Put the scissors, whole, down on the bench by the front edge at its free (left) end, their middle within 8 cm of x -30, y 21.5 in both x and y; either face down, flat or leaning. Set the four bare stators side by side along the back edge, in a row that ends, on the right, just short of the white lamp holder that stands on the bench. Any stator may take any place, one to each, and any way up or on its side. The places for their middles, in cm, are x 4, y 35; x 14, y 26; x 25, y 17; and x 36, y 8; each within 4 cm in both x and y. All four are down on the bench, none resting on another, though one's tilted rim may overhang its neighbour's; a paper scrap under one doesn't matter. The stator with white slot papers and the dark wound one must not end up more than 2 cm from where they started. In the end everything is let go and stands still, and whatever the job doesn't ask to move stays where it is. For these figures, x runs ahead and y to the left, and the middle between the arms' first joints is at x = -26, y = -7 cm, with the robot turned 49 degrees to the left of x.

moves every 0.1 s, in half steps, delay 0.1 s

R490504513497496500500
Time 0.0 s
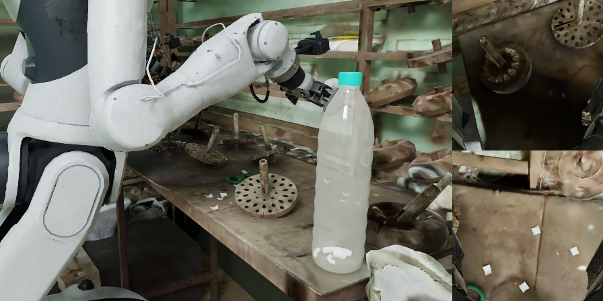C513 R555532493563558552562503422121e462525417 L465527607578559520526499403120e363514540

R481506524494494501500
R469508542489488501489
R463510553486486502489
R460510557487484500485
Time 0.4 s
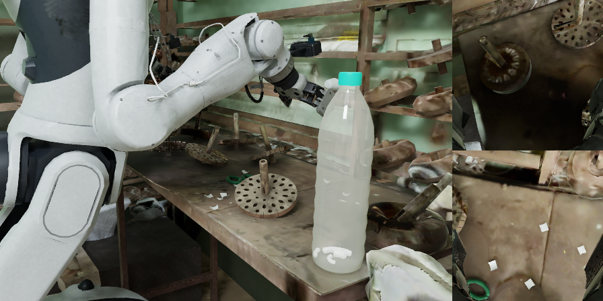C513 R551533498559562552567499425115e463525418 L465527607578559520526499403120e363514540

R459510559487484500491
R457512558487482500488
R459510559486482499492
R461512556485484496488
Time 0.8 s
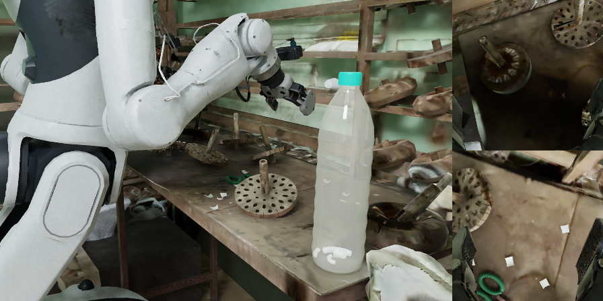C513 R543536508553567551575491434099e467526423 L465527607578559520526499403120e363514540

R459510559488484496492
R457512558487482497488
R457512558485482496491e526498528
R460510557485482493488
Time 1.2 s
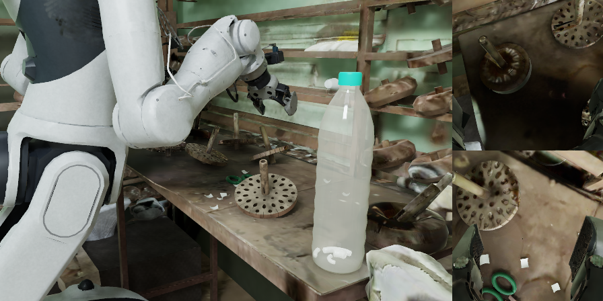C513 R535538519549571550581483444085e470526428 L465527607578559520526499403120e363514540

R460510557486482492492
R474506536494488495495
R478506531495490496491
R477508533491490495492
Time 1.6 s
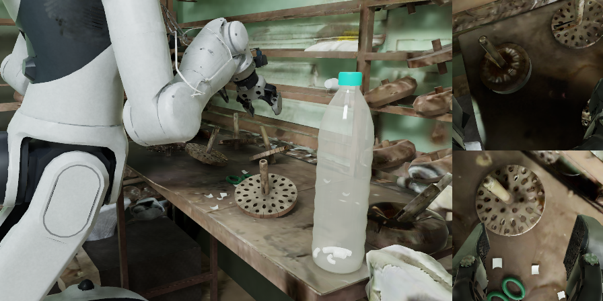C513 R529540528547573550586476454074e473525433 L465527607578559520526499403120e363514540

R473508537491488495495
R485502522495492496500
R489502517497494498492
R489502517495494496492e489502517
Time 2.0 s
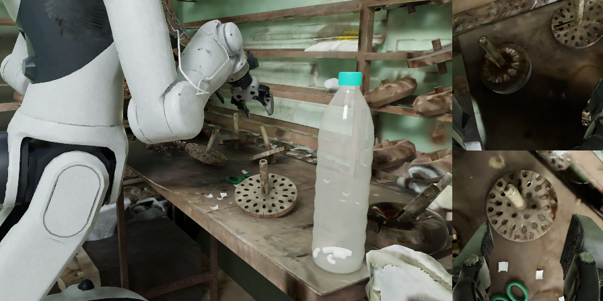C513 R525541533546574549588472461067e474525437 L465527607578559520526499403120e363514540

R486504517495494496495e488502519
R486504514
R489506511497496498500
R490504513
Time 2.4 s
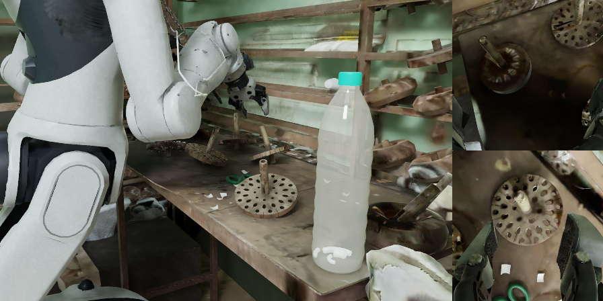C513 R523542536546574549588469465061e473525439 L465527607578559520526499403120e363514540

R492502514497496498500
R492500514
R495500509
R498500503e489502504
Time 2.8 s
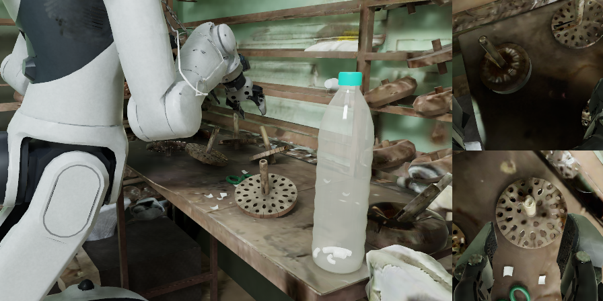C513 R521542538546575548589467467061e473525441 L465527607578559520526499403120e363514540

Re490502503
hold
hold
hold
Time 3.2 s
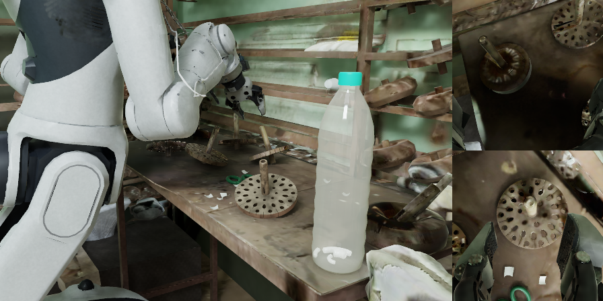C513 R521542538546575548589467467061e472525442 L465527607578559520526499403120e363514540

R511518506500498497500
R518536509
R527554508
R531558509497498498500
R529556508
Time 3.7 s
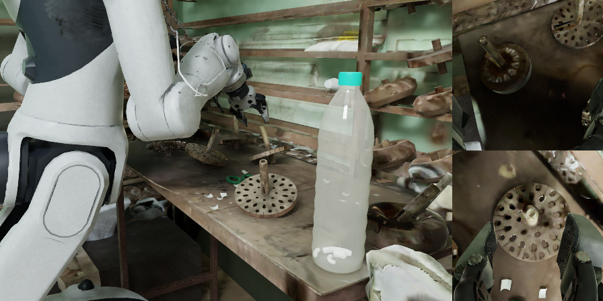C513 R525550541546574549589466468061e473525441 L465527607578559520526499403120e363514540

R525548507
R519532505
R515524504
R512522504
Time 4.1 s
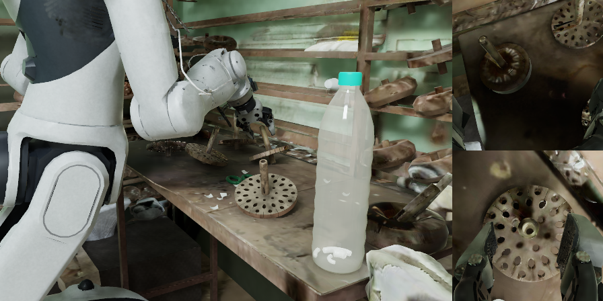C513 R529558542546574549588465469061e475525441 L465527607578559520526499403120e363514540

R508514503
R504506501498500499460
R502500501500500500460
R500500500500500500460
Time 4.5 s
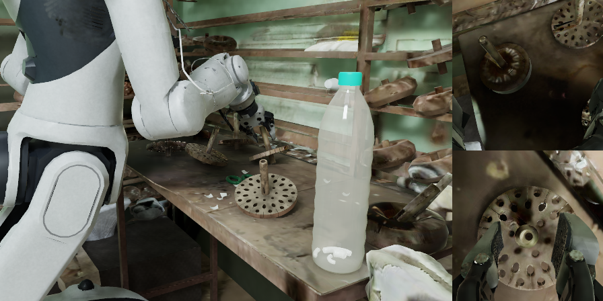C513 R530560543547574548588464470039e475525442 L465527607578559520526499403120e363514540

R500500500500500500471
R500500500500500500483
R500500500500500500483
R500500500500500500483
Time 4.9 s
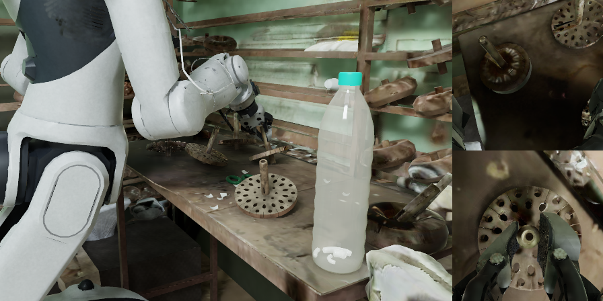C513 R530560543546574548588465470018e475525442 L465527607578559520526499403120e363514540

R504480498
R509462495
R513462500
R512468507505500497490
R507482508
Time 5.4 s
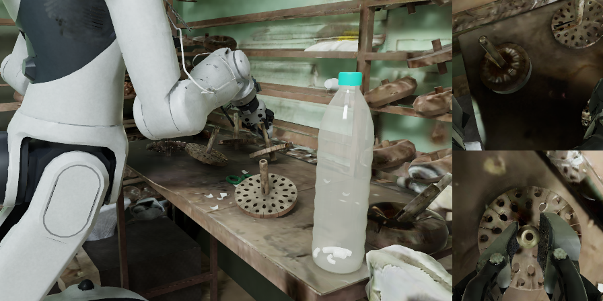C513 R531558541546576547589465470018e476524442 L465527607578559520526499403120e363514540

R505484507
R506484505
R506484505
R505486504e493502505
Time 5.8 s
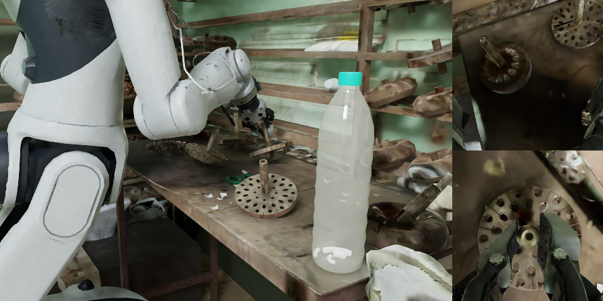C513 R531557541546575548589465470018e476524442 L465527607578559520526499403120e363514540

R503492502e492502504
R500498503
R498500503
hold
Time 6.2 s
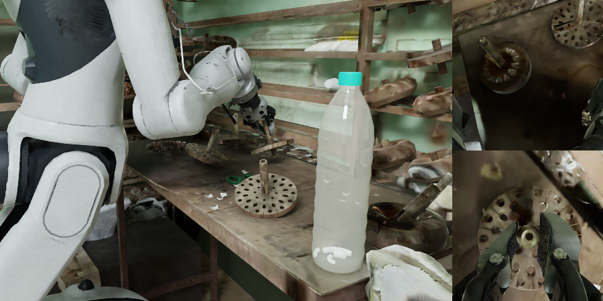C513 R532556542546574548588465470018e475525442 L465527607578559520526499403120e363514540

hold
hold
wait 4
R516500490
R530500481
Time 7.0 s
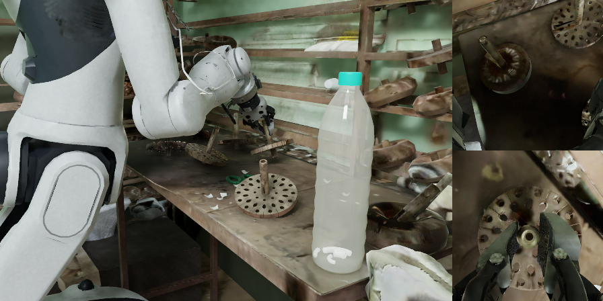C513 R532556542546574549589465470018e475524442 L465527607578559520526499403120e363514540

R545500472
R551496471
R533496480
R529498482
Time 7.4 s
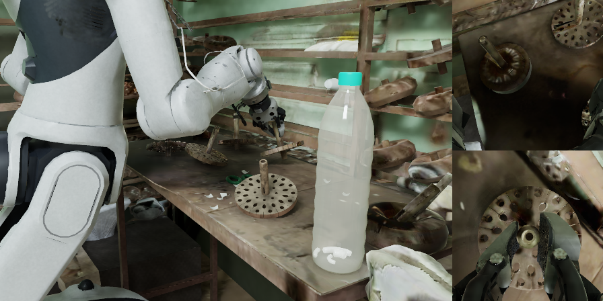C513 R539556537546575548589465470018e478524440 L465527607578559520526499403120e363514540

R528498484
R535498482
R527496485
R513504493
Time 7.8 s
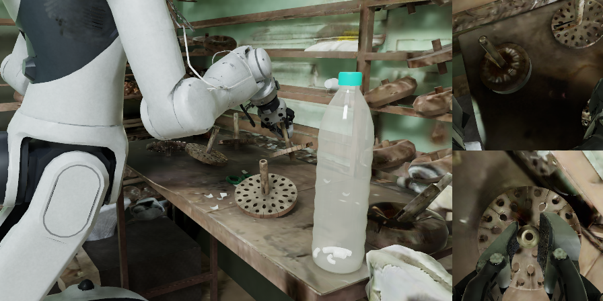C513 R544556534546575548589465470018e480524438 L465527607578559520526499403120e363514540

R509510495
R508514496
R507514495
R508514493
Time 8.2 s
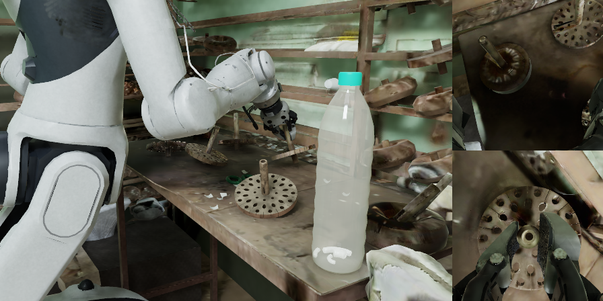C513 R545558533546574549589465470018e480523437 L465527607578559520526499403120e363514540

R508514493
R508512493
R505506497500500500540
R504502498500500500540
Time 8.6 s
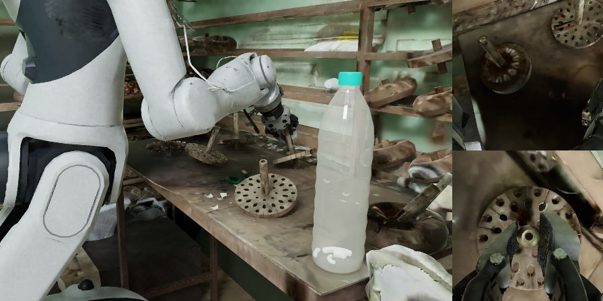C513 R546560533546574549589465470021e481523437 L465527607578559520526499403120e363514540

R501506493497502500536
R496512492497502500517
R495512493499500502505
R494514495
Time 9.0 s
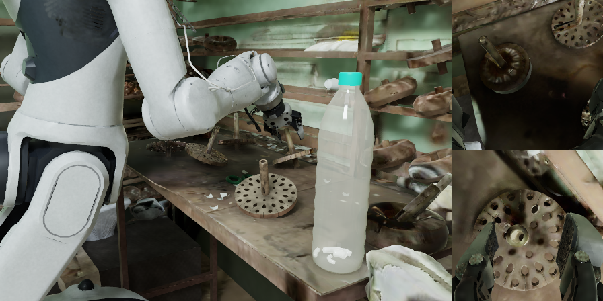C513 R547559533547573549588464469059e481523437 L465527607578559520526499403120e363514540

R498510493
R498508496
R500506497
R498502499
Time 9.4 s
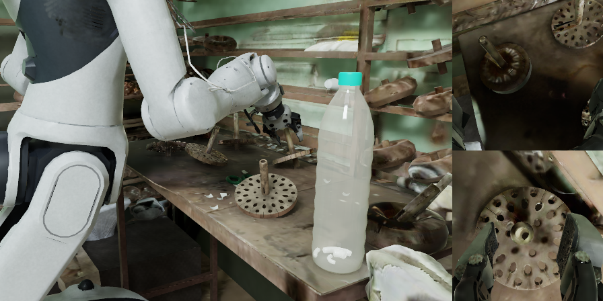C513 R547560533547574549588464470060e480523436 L465527607578559520526499403120e363514540

hold
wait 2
R488478493
R477456484
R466432486
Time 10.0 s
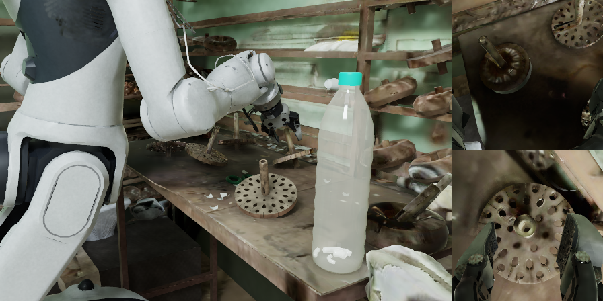C513 R545558531546574548588465470060e480524436 L465527607578559520526499403120e363514540

R458420485
R453432508503500502500
R454452530506498505500
R456472549508498506500
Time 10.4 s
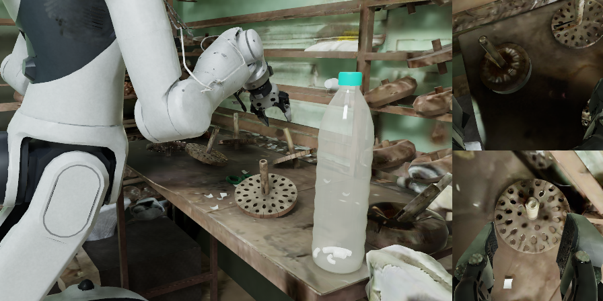C513 R536545530546575549589466469060e478524436 L465527607578559520526499403120e363514540

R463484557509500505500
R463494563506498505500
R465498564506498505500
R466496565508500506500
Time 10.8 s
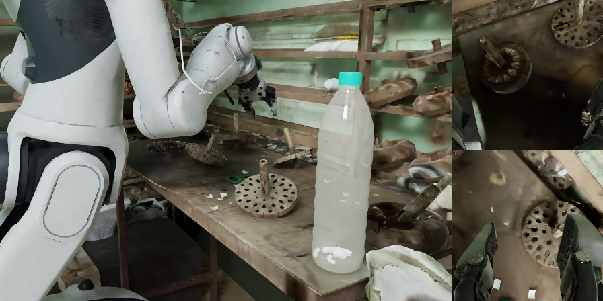C513 R528542542542574553590471468060e475524444 L465527607578559520526499403120e363514540

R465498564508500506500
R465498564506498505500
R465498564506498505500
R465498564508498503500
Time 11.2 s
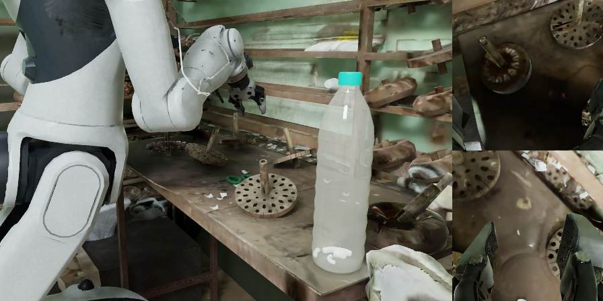C513 R521543554539573557592477467060e473523452 L465527607578559520526499403120e363514540

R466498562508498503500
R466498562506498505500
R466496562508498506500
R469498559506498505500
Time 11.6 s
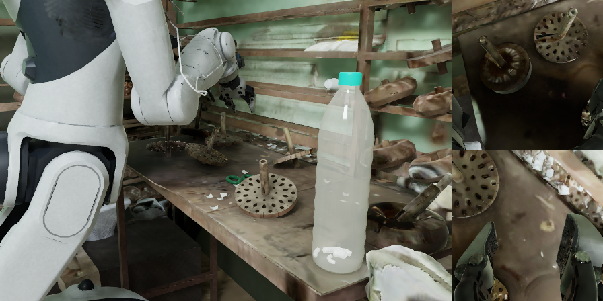C513 R514543567536571561593482467060e471521460 L465527607578559520526499403120e363514540

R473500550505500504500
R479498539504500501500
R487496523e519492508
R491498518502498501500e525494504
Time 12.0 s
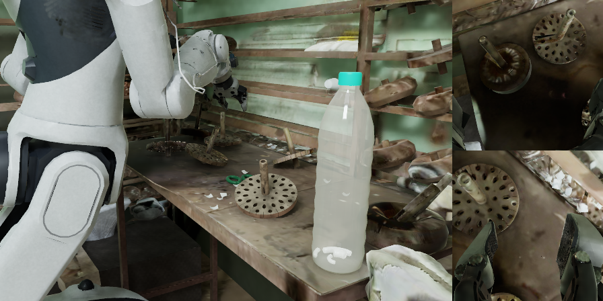C513 R509543576533569564593486466060e469519465 L465527607578559520526499403120e363514540

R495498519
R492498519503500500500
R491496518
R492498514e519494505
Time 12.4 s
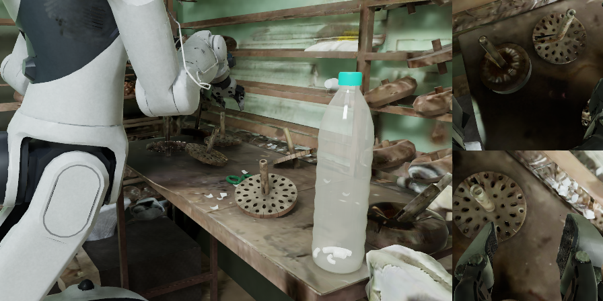C513 R507543579533569565593487467060e472518467 L465527607578559520526499403120e363514540

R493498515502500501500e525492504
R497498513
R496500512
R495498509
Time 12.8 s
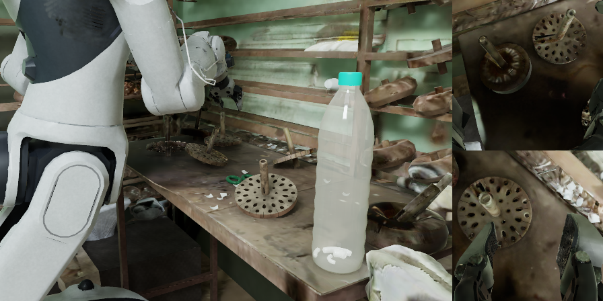C513 R506543582532569565593488467060e474517468 L465527607578559520526499403120e363514540

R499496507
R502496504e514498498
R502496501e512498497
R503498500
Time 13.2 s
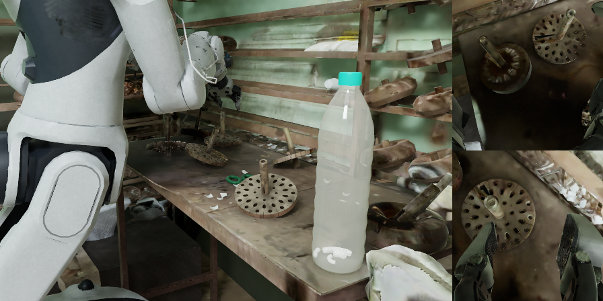C513 R505543583532569565593488467060e475516468 L465527607578559520526499403120e363514540

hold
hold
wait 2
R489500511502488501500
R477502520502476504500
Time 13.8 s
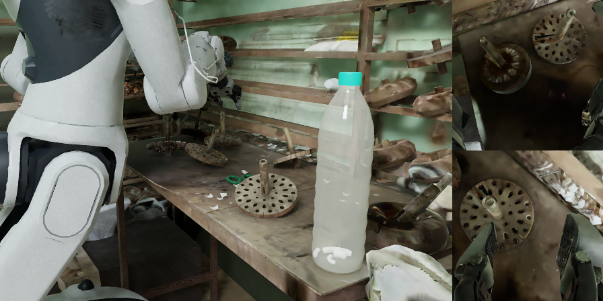C513 R505542583531568566594488468060e476516468 L465527607578559520526499403120e363514540

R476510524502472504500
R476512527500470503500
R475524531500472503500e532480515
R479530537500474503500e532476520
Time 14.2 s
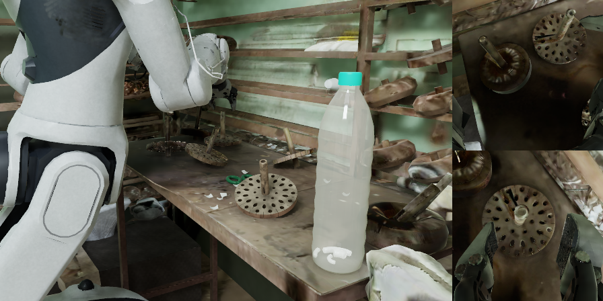C513 R498544589514568572599492489060e478514470 L465527607578559520526499403120e363514540

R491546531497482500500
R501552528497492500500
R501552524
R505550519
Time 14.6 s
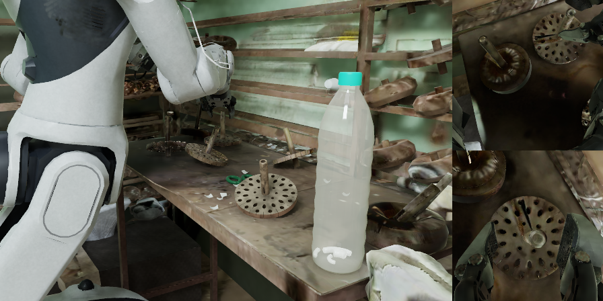C513 R497553596505568573600493500060e481510474 L465527607578559520526499403120e363514540

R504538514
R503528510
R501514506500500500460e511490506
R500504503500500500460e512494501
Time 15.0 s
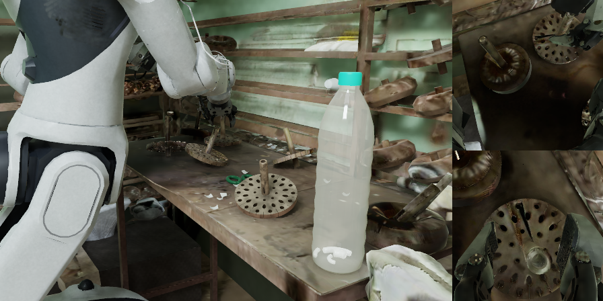C513 R497560598505568573600493500054e481508477 L465527607578559520526499403120e363514540

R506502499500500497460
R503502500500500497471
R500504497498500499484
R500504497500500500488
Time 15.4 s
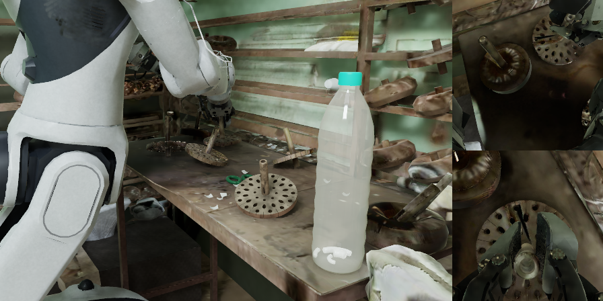C513 R497560599505568573600492500013e482507478 L465527607578559520526499403120e363514540

R500504497500500500488
R498504499500500500488
R502480494
R507456491
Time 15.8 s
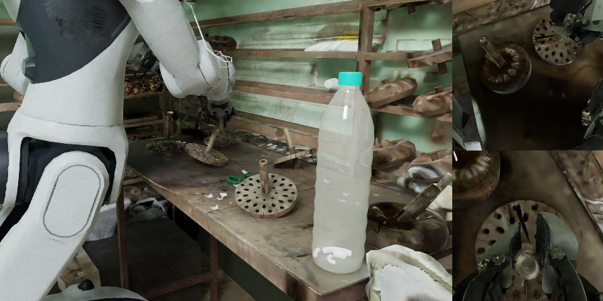C513 R498560598505568573600492500013e483507477 L465527607578559520526499403120e363514540

R512436494
R513418503507500501490
R508436509508500499490
R506460512507500498490e516492500
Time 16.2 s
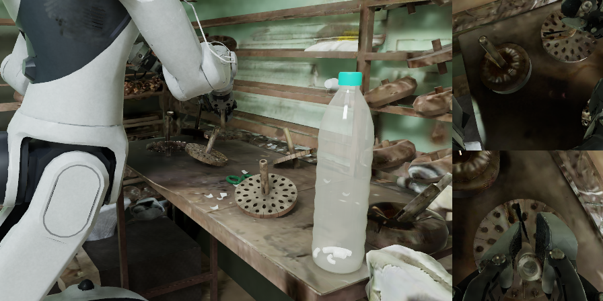C513 R499553594505570571600493500013e485508475 L465527607578559520526499403120e363514540

R504476511e512492501
R504476511505498497490
R504476511507500498490
R504476511506500499490
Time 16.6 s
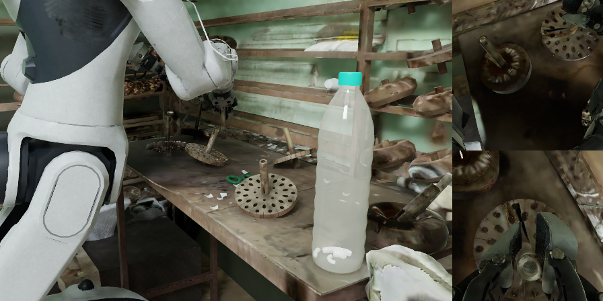C513 R499552595505570571600493500013e486508474 L465527607578559520526499403120e363514540

R501482511
R499488507
R498494503
hold
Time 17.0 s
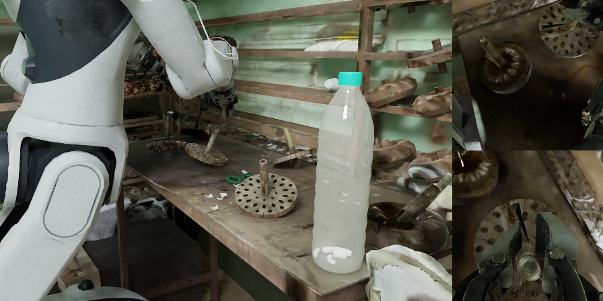C513 R500549596505569572600492500013e486507475 L465527607578559520526499403120e363514540

hold
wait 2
R514500488
R527500475500496500490
R544502461
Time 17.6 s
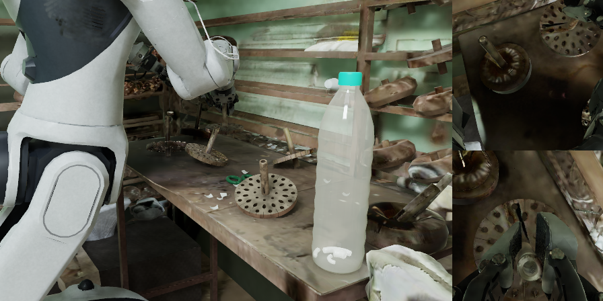C513 R501549595504568573600493501013e487508473 L465527607578559520526499403120e363514540

R550504456500496500490
R552502454500494500490
R552502454500494500490
R553500452500496500490
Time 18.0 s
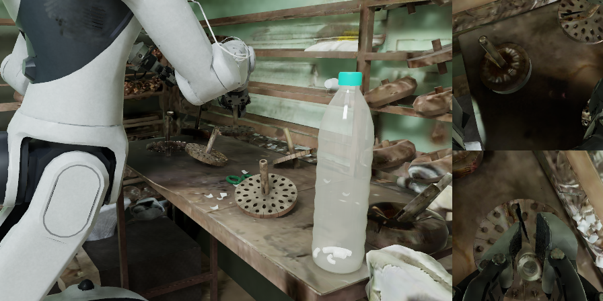C513 R510549586501569573600493506013e493509466 L465527607578559520526499403120e363514540

R554500454500496500490
R554500454500496500490
R554498454501496498490
R555498457501496498490
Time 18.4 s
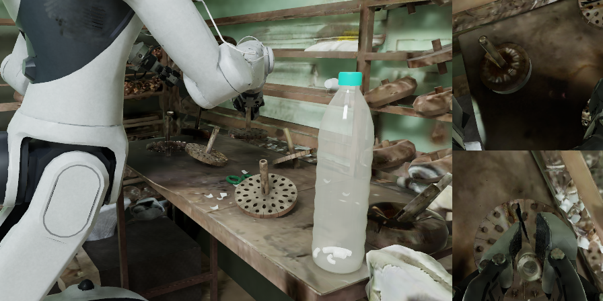C513 R520549577498569573599493510013e498510459 L465527607578559520526499403120e363514540

R553500455500494500490
R535500472
R530514478500500500490
R522526482500496500490
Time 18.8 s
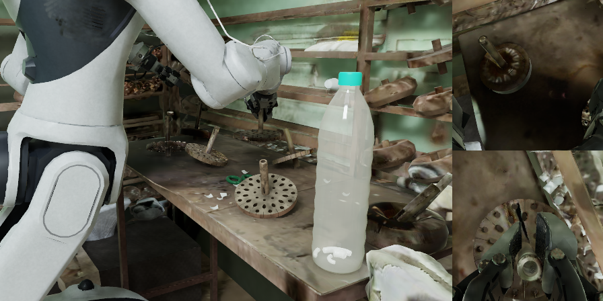C513 R528549570495568573599492514013e502509453 L465527607578559520526499403120e363514540

R526532477
R520530485497498500490
R508524496
R504524498
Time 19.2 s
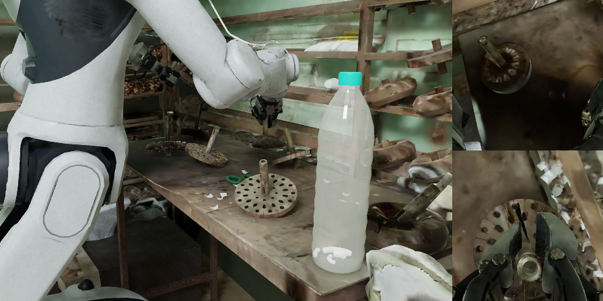C513 R531554567493568573598492516013e503509452 L465527607578559520526499403120e363514540

R501520498
R500518500
R498518499
R498518499
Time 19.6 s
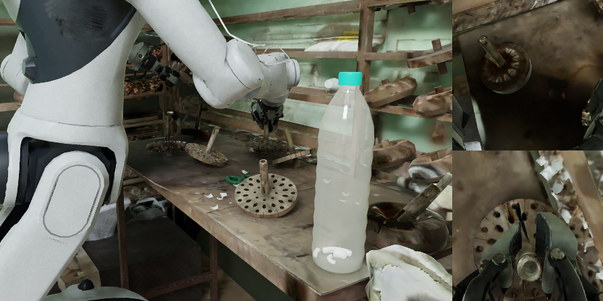C513 R531558567493568573598492516013e502508452 L465527607578559520526499403120e363514540

R500518497500498500490
R500514497500498500540
R500508497499500502540
R501512493497500500540
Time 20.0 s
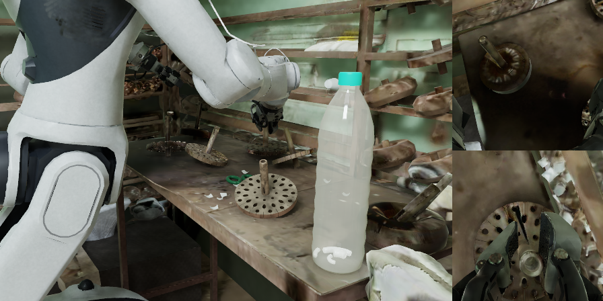C513 R531558568492567574598492517029e502508453 L465527607578559520526499403120e363514540

R501518488494500501521
R501520488494502501508
R501520488
R500516490
